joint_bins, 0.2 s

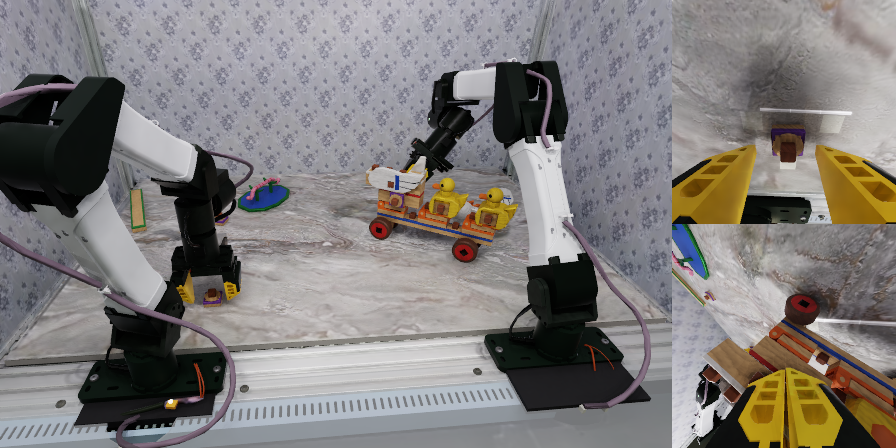R joints 5 129 116 -87 -40 17, 391 -158 126, -19 63 -75, -32 -76 -56, 0. L joints -18 74 35 -52 0 -19, 165 255 23, -1 1 -100, 4 -100 -1, 59. Camera -441 78 510, 86 -8 -50, -9 -100 0

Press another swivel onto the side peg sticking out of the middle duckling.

128 128 128 128 128 128 0 128 128 128 129 128 128 162
